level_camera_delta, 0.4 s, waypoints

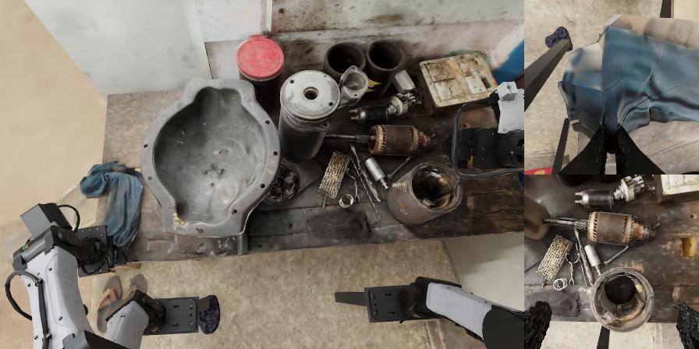R 392 554 253, -5 89 46, 100 3 6, 94. L -354 803 92, 4 99 15, -16 -14 98, 9. Camera 872, 1 94 33, 100 -1 0

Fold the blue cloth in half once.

L500436547493479481491
